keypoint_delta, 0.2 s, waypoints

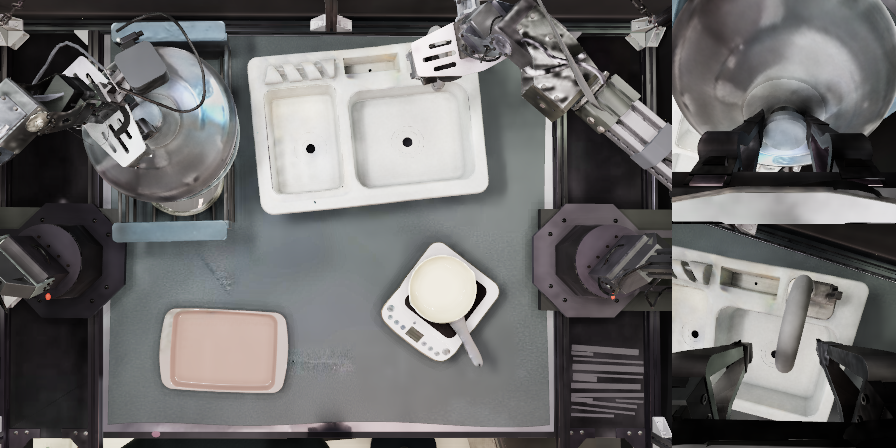R 157 751 243, -18 97 17, 95 13 29, 54. L -267 743 165, 24 96 14, -57 2 82, 32. Camera 959, 1 100 2, 100 -1 0

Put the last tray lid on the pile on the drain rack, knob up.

R501497499494498501502500503 L500529503512500476476502528
